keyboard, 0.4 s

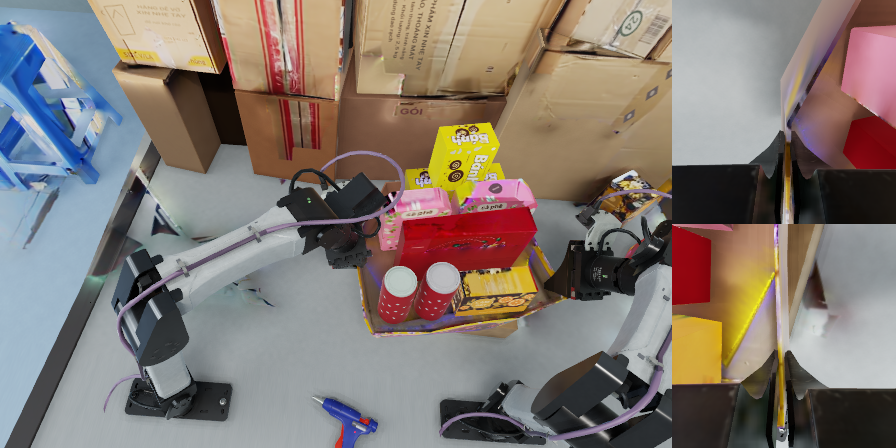R 428 720 300, -32 80 51, 95 27 16, 4. L 63 735 348, 30 90 32, 93 -35 9, 4. Camera 901, 2 86 51, 100 -3 0

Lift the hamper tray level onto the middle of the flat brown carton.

R> d24 s18 e5 x4 L> d30 f2 w12 e5 x4
